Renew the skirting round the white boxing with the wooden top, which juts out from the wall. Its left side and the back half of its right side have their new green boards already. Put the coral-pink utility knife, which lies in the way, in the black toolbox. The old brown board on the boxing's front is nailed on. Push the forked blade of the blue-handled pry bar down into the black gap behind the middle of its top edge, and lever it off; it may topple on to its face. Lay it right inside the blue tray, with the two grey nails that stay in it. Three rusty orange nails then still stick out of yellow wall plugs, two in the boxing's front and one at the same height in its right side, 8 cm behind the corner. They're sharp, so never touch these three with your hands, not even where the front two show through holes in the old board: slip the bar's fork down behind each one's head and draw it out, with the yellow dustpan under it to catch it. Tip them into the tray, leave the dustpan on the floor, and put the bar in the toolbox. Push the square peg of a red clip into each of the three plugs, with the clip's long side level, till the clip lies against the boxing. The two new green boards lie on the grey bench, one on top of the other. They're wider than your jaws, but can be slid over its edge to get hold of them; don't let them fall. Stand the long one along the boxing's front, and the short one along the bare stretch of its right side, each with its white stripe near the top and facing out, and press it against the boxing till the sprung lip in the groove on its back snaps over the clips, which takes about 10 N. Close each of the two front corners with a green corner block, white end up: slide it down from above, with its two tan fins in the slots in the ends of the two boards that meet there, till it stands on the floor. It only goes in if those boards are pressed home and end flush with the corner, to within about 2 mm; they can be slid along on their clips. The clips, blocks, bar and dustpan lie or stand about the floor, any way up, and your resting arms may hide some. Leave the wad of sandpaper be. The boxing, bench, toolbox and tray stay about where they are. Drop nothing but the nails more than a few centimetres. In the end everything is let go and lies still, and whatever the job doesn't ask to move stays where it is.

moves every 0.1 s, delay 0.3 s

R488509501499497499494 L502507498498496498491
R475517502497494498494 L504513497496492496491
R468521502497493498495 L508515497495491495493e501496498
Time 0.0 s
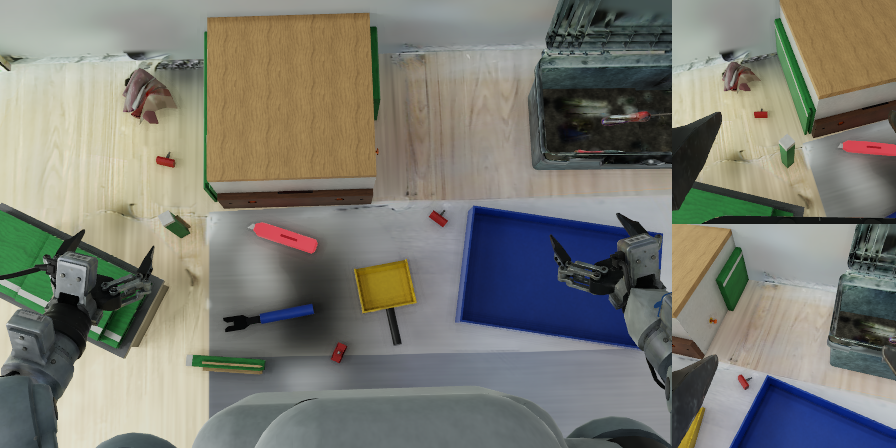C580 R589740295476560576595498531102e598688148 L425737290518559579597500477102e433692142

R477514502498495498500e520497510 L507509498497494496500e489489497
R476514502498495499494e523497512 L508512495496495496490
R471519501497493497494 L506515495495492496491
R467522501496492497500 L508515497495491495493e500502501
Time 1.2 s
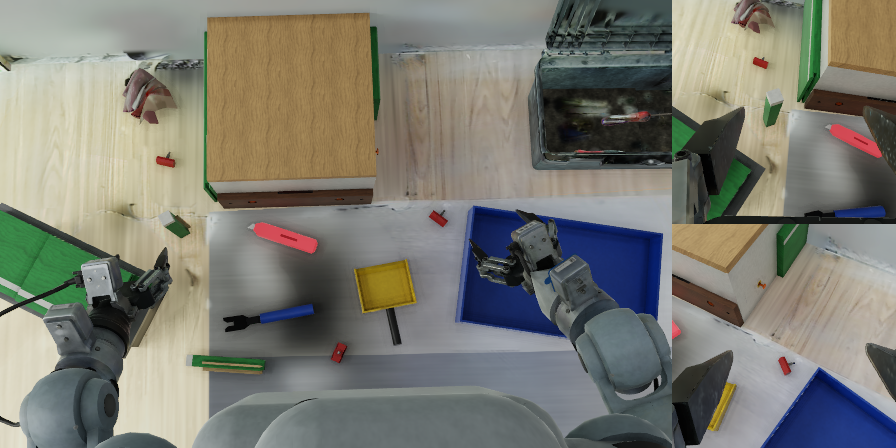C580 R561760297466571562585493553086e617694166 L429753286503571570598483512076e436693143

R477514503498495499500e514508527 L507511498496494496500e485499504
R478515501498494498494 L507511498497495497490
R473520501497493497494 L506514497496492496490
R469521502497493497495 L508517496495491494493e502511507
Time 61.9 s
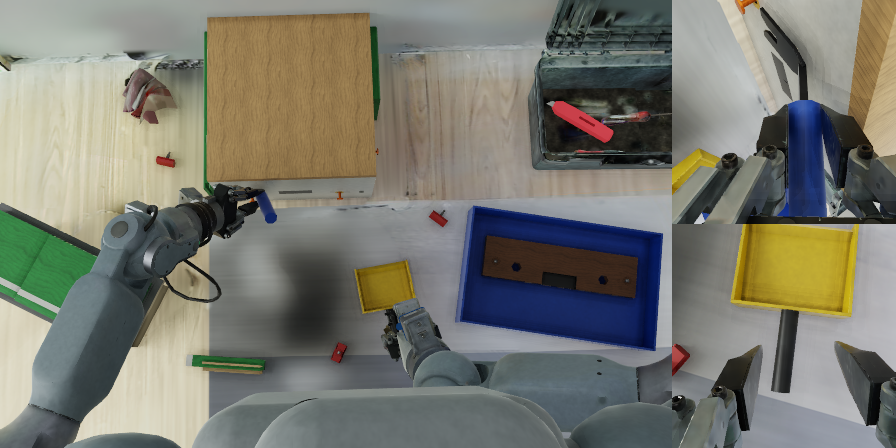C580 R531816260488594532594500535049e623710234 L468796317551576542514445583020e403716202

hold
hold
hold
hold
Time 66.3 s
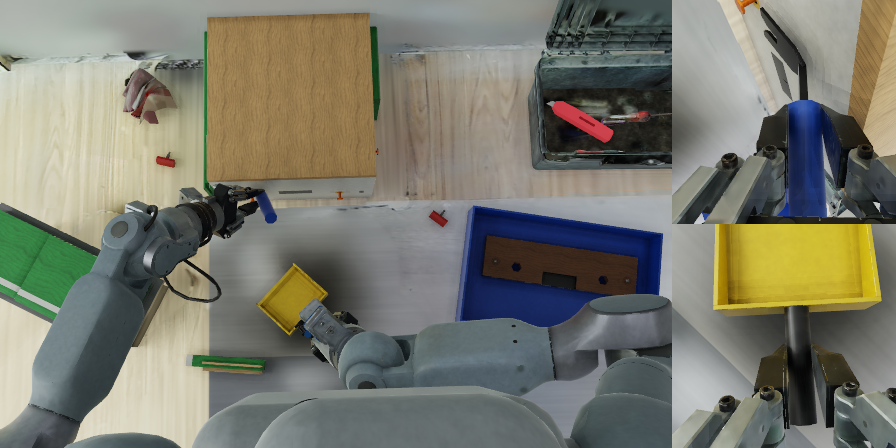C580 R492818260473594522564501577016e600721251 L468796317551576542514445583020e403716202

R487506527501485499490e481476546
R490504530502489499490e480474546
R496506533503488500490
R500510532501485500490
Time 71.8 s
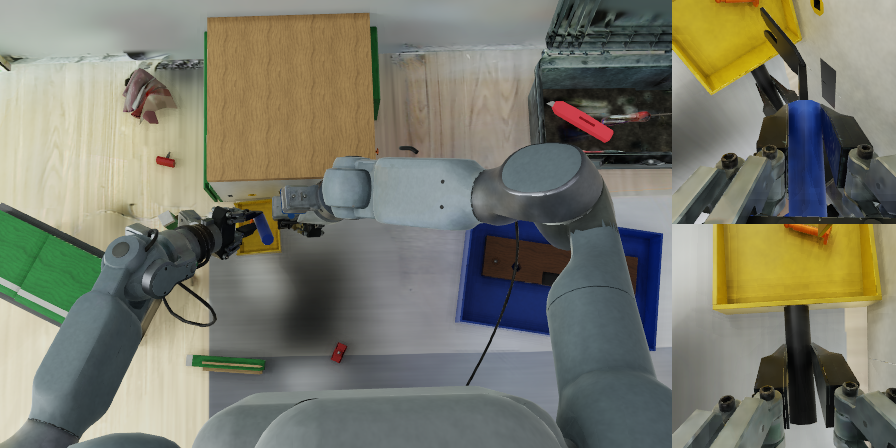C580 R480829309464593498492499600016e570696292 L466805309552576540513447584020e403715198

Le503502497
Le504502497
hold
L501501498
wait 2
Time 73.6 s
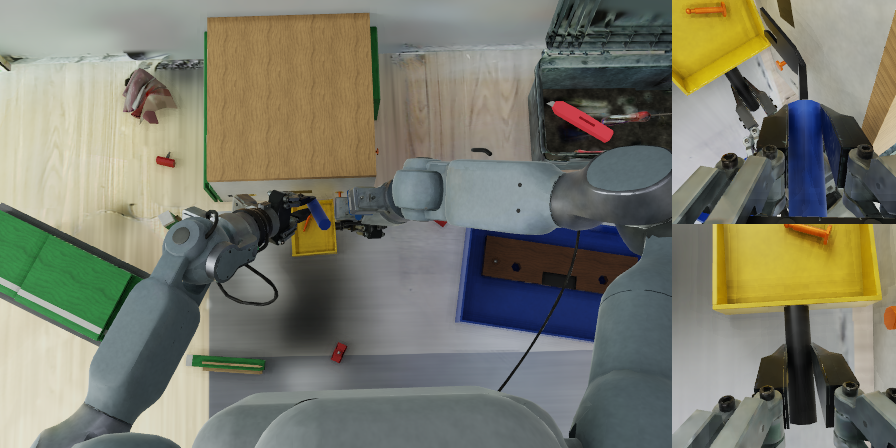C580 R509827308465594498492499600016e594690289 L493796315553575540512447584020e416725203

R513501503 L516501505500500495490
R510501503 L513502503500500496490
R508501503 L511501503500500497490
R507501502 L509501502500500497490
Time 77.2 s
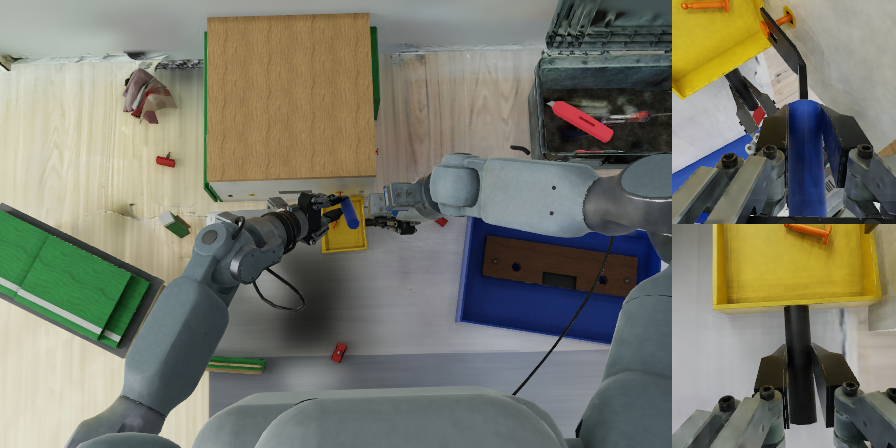C580 R523829310464593498492499600016e602689286 L506804316562567541505444583020e425729204

L498501492
L499501492e502500492
L499500493e503500492
L499499496
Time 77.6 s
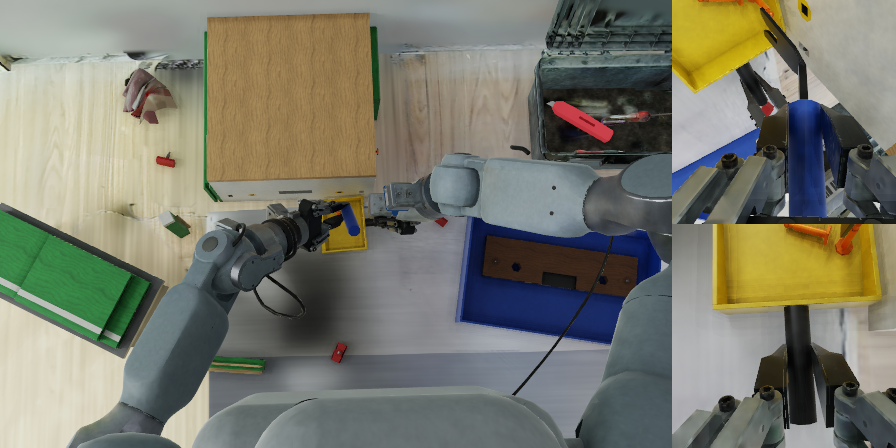C580 R523829310464593498492499600016e602689286 L507804313562567541505445583020e424729202

hold
hold
hold
hold
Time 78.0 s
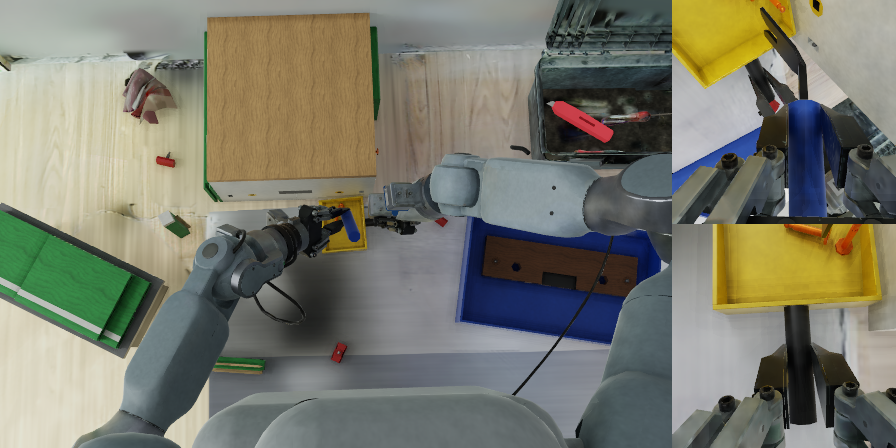C580 R523829310464593498492499600016e602688286 L507804311562567541505445583020e425729200

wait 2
R513494498 L495503498500501505490
R527487496 L490505496500501510490
R534483494 L490504494501501511490
R517488494 L496501495501501506490
R517493496 L496503494500502507490
R525495498 L491506495500502511490
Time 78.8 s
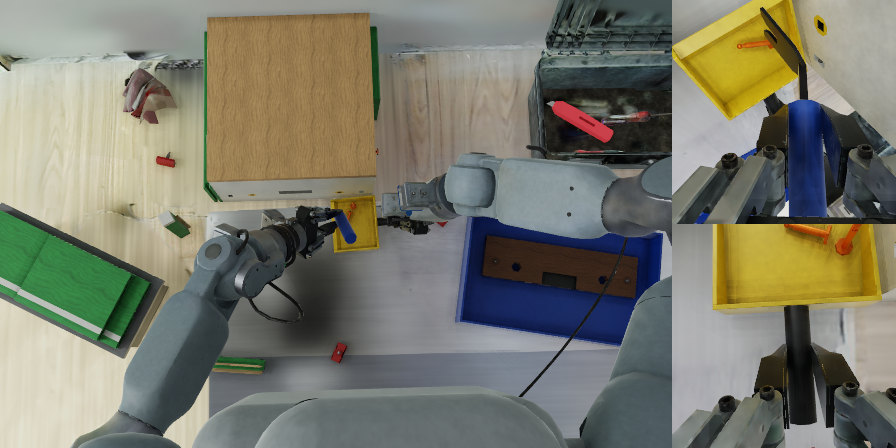C580 R530826310465594499492498600016e607685284 L503806310556572541511445583020e424728200

R538496500e524494484 L491504495501502511490
R523497499e516498487 L496501497501501506490
R519497504 L495502496500501507490
R523497508 L490505494500501512490
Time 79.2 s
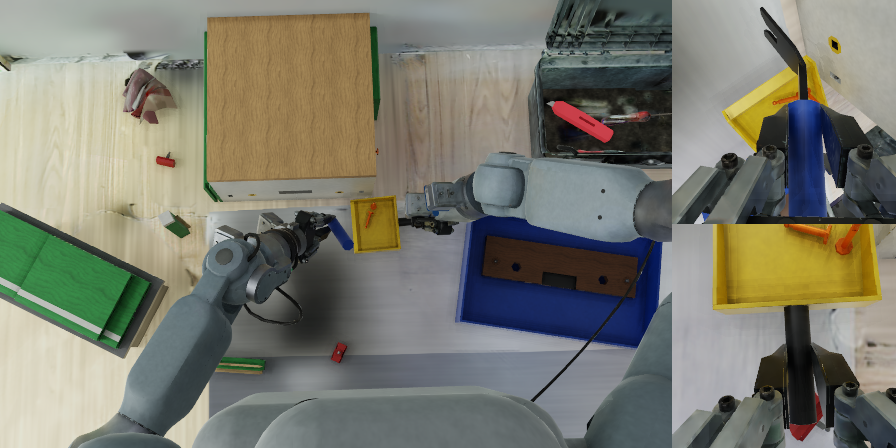C580 R541823309465594498492498600016e614681281 L499808308546579540520447582020e423728200

R535498514 L491504495501502512490
R522501523 L492503495501502511490
R507503532 L490504495501502511490e503501500
R498503539e483513508 L491504495501502511490e505502500
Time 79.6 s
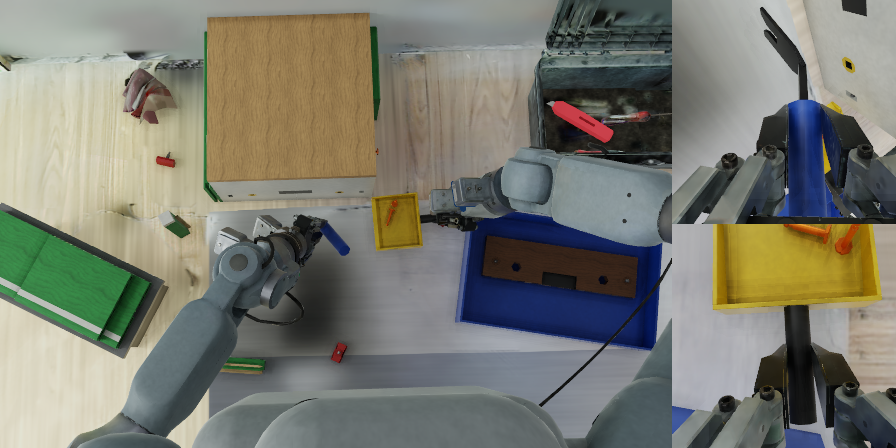C580 R551822311464593498492499600016e618680278 L495810306535585540528450582020e422728200

R499501526e491510503 L497502496500501506490
R500502524500500500490 L497503495500501507490
R498504528 L491504496501501510490
R496504539 L494504494501502511490
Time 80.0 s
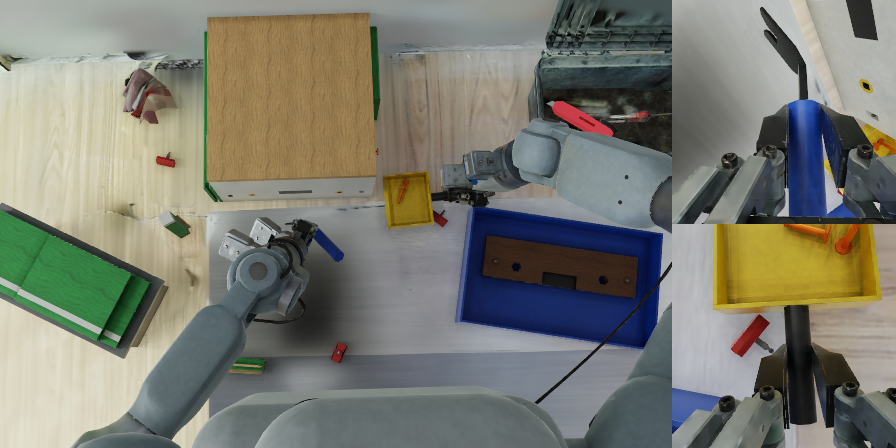C580 R555823323465594498491499600016e615681280 L491811304522589540538454580020e423728201

R500503525 L497502496501501507490
R496507522 L497503497501501506490
R488511525 L491504496501501510490
R483512532 L491506494500502512490
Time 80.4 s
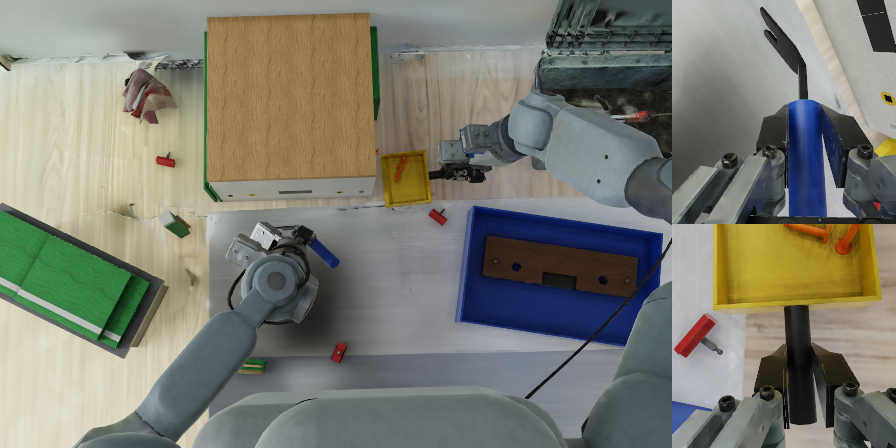C580 R554825334465594498490499600016e607686284 L487813302510591541545459579020e424728202

R492508521e474518502 L497504496500501507490
R502503508 L493506495500501509490
R502501501 L485508493501502516490
L486510490501503518490
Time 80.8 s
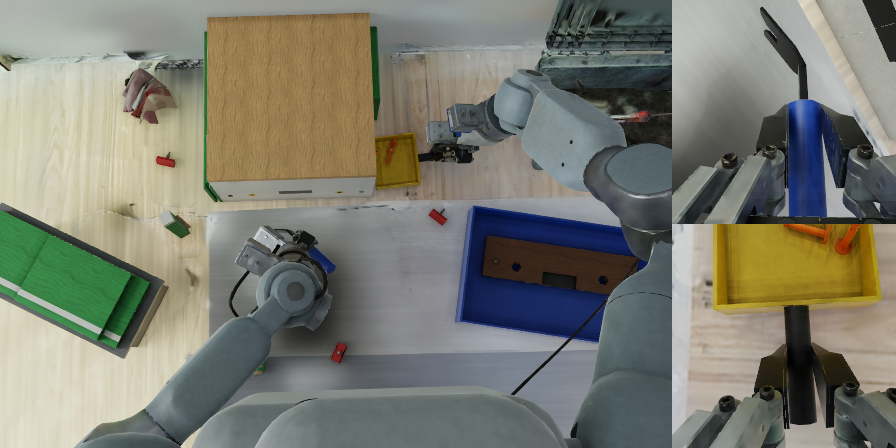C580 R549828344464593497490499599016e595691287 L483814300499591542552465578020e425729203

L487511490500503518490e516506502
R500501498 L487512490500502518490e519507501
R500501498 L487513489500502517490
R499500498 L487515489500502518490
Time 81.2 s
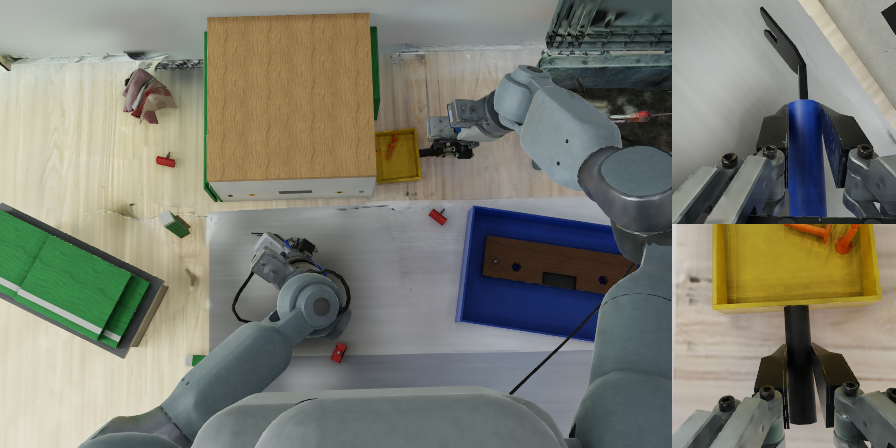C580 R550829346465594498491499600016e594693287 L477817298479588544560476576020e428731205

L487515490501502518490
L494511493500502510490e516504498
L496512495499501505490e513502495
L496513498500500504490
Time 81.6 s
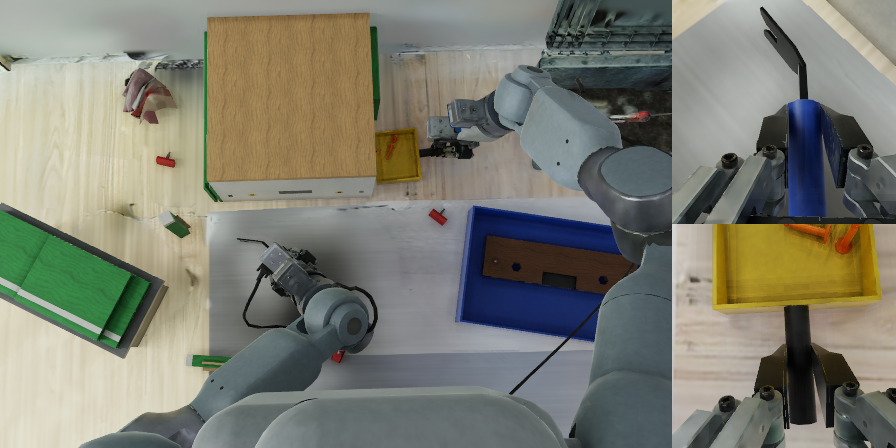C580 R550829346465594498491499600016e594693287 L471821295458579546566492574020e435733206

L497514497500500504490
L497511498500500503490
L499508500500501503490
L499507500
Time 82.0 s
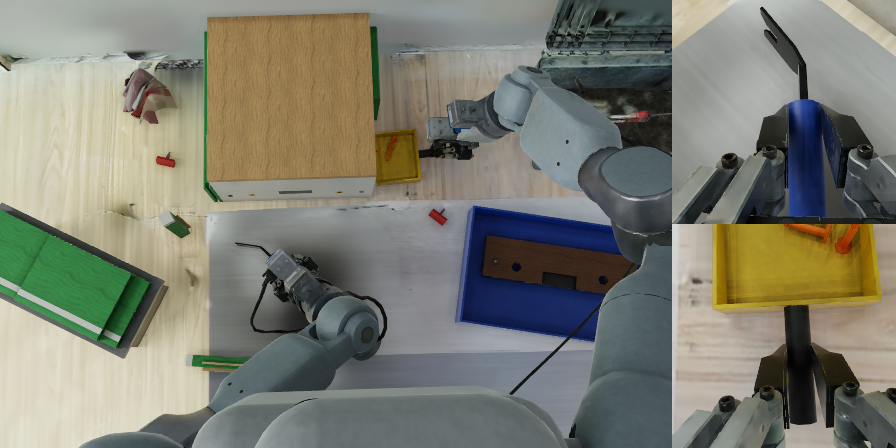C580 R550829345465593498491499600016e594693287 L469825293452575546568498573020e441734206

L499507500501500502490
L499506500
L500507500500501502490
L500505500
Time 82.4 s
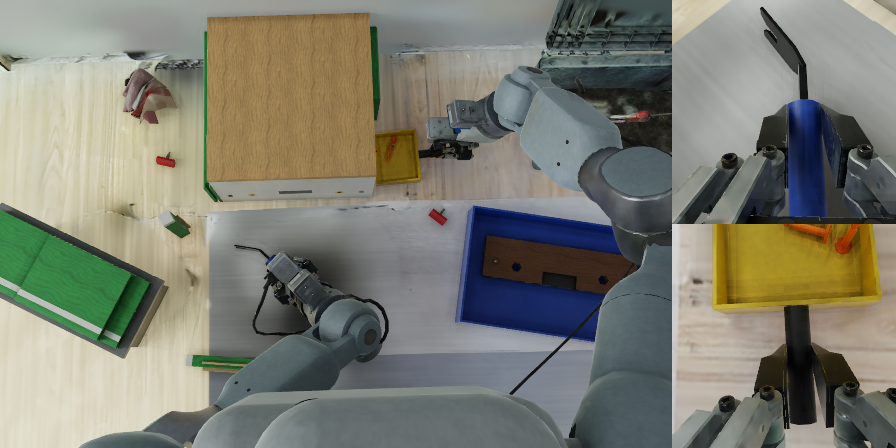C580 R550829345465593498491499600016e594693287 L468829292450573546568501573020e443735207

L500502501
hold
hold
hold
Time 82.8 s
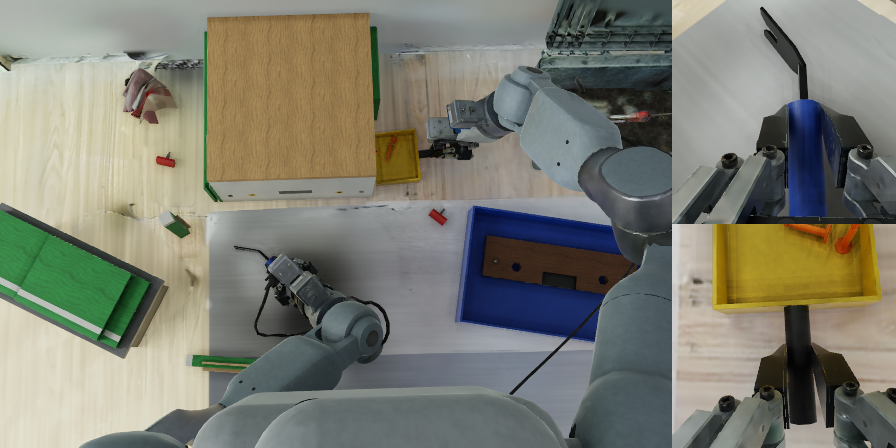C580 R550829345465593498491499600016e594693287 L468831292448572546568502573020e444735207

R501500500500499500527 L500500501500500500525
R501500500500499500527 L500500500500500500525
R501501501500500500522 L501501500500500500521
R500501500500500500507 L501501499500500500507
L500500500
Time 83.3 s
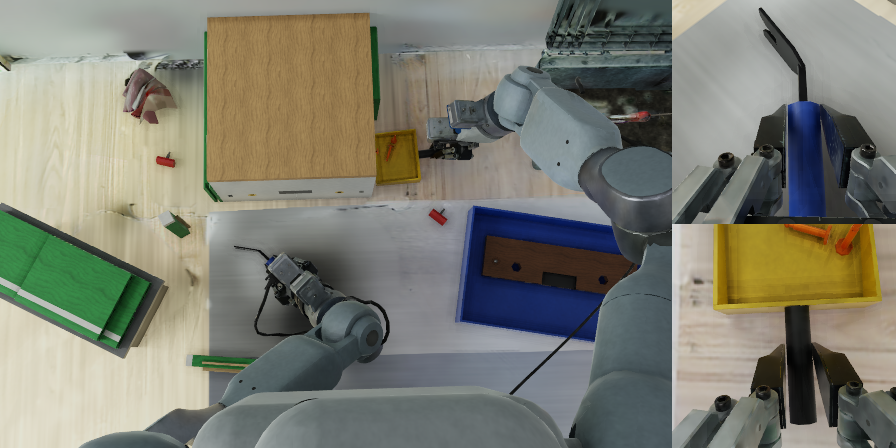C580 R550829345464593498491499600026e594693287 L468831292448572547568502573030e444735208

hold
hold
hold
hold
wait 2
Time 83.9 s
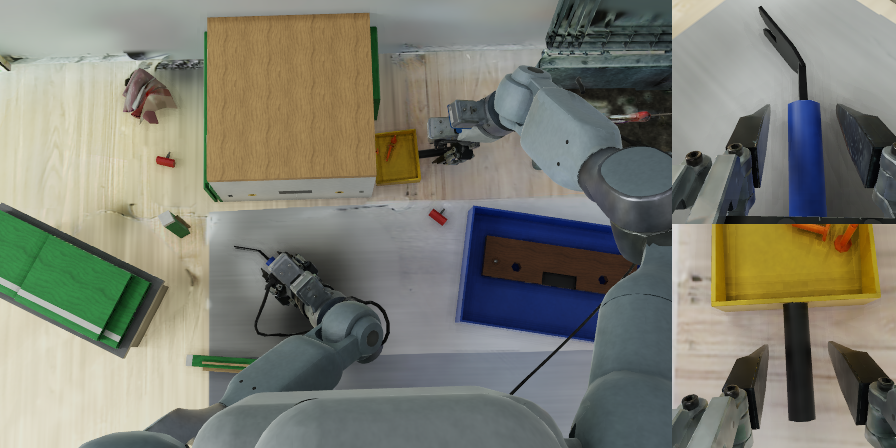C580 R550829345465593498491499600040e595693287 L468831292448572547568502573043e443735207

R495479494501502501500 L495477503499502500500
R491459488501503501500 L490454506498504499500
R482465480501505503500 L486455511498506498500
R471482474501506505500 L484467514498508497500e475491483
R471493466500507505500 L478472514497508498500e478490481
R482495477500505503500e517504485 L482481507498505499500
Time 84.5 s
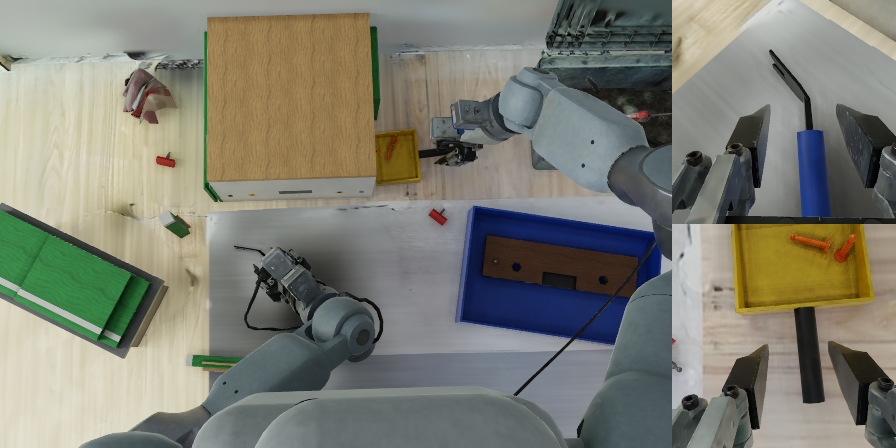C580 R549820343465594500496498600040e604686285 L465820294451573547572504570043e437733206

R482495477500505503500e515506484 L483480510498505499500
R479494477501508503500 L481478510496508498500
R476494469501508504500 L475471517498508499500e478489489
R481495477500505503500 L483478513499505499500e492494487
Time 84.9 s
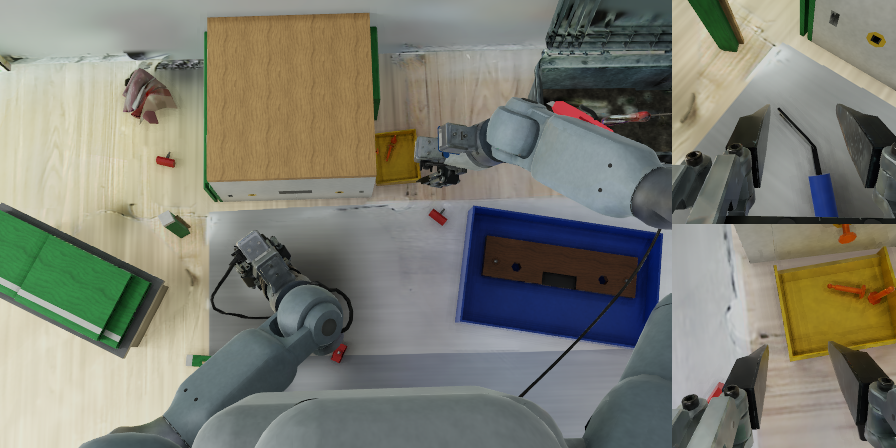C580 R540817332460592504504497600040e613685280 L458811298458576548579505561043e427730201

R483495477500505503505 L483481509498505499506
R480494478501508503505 L478478510496508499506
R477495469500508503500 L474471515497508499500
R482496478500505503500 L483477514499505499500e488492497
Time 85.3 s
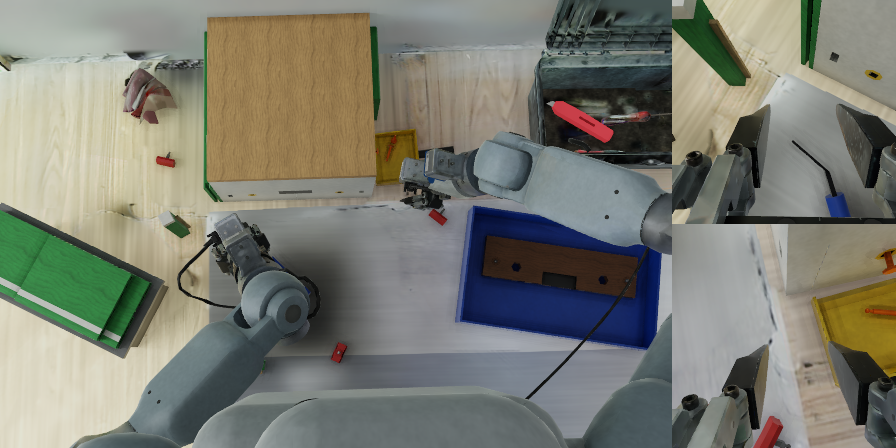C580 R532815323458590509514496599041e618687274 L451802303465580549585506552044e419726199

R481497480501505503500e504512486 L483478514499505499500e489492497
R479497481501508502500e502516484 L480479511497507499500
R472497473500508503500 L472473516498508500500
R479497481501506503500 L481479513499506500500
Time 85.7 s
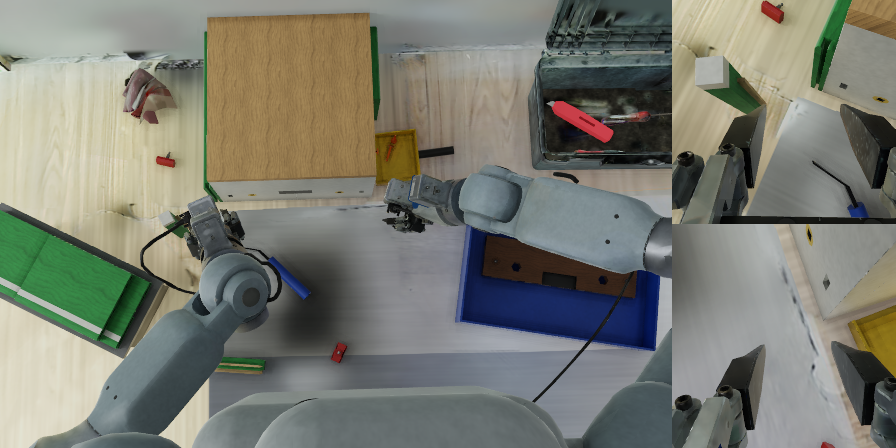C580 R525814313456588515524496597045e620690269 L444794307471583548590507542049e410721200

R476499483500506503500 L479485516498506500500e470477518
R472501485501508503500 L478491519496509498500e464469524
R465501481501508504500 L467488526497509500500
R477501485500505502500 L477493517498506500500
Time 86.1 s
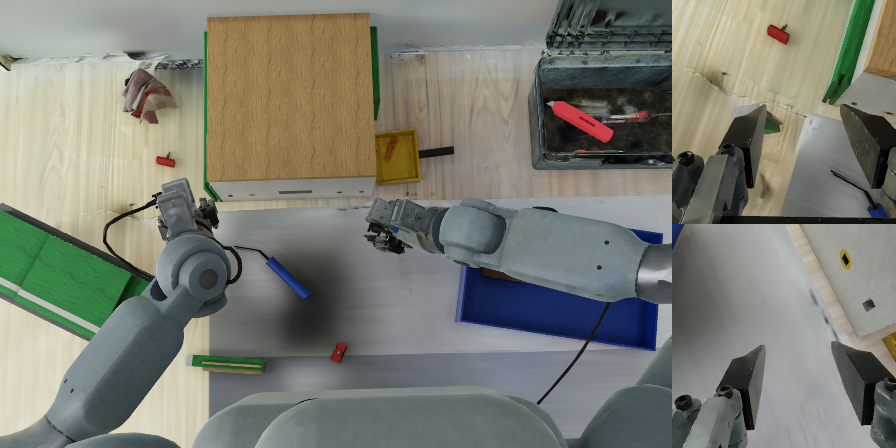C580 R516814305455587521535496594045e620696264 L436786312478585547594506532049e401714202

R477502489500505502505 L481507517498506500506e482480520
R472503492501508503505 L485521518496508499506e484481526
R466505486500508503500 L478526521495508501500
R478504490500506502500e484514498 L485519514497506501500
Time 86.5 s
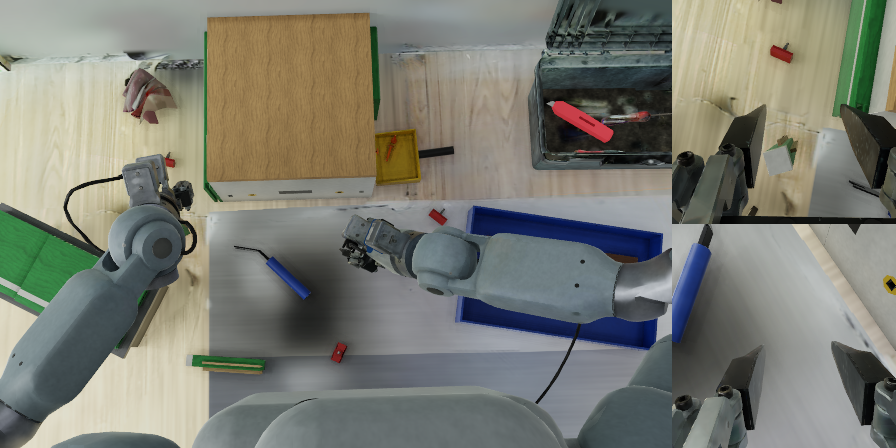C580 R505814299454585526544496590045e615704261 L429784319486588546598505520049e390704210

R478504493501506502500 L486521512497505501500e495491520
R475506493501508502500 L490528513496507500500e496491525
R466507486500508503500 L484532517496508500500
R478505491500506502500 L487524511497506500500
